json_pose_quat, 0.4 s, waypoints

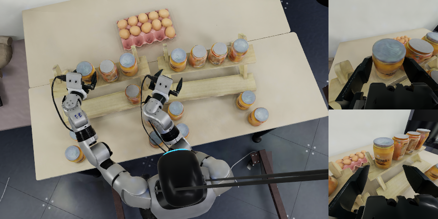R 395 -45 196, 79 -55 -27, -57 -82 0, 74. L 459 261 203, 89 -32 -34, -33 -94 3, 64. Camera 12 48 1270, 24 -4 -97, -17 -99 0
{"right": {"position": [0.395, -0.045, 0.196], "rotation": [0.178, 0.761, -0.239, 0.576], "gripper": 0.074}, "left": {"position": [0.459, 0.261, 0.203], "rotation": [0.107, 0.807, -0.127, 0.567], "gripper": 0.064}}

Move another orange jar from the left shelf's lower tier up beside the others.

{"right": {"position": [0.396, -0.045, 0.196], "rotation": [0.176, 0.763, -0.240, 0.574]}, "left": {"position": [0.459, 0.261, 0.191], "rotation": [0.101, 0.809, -0.139, 0.562], "gripper": 0.076}}
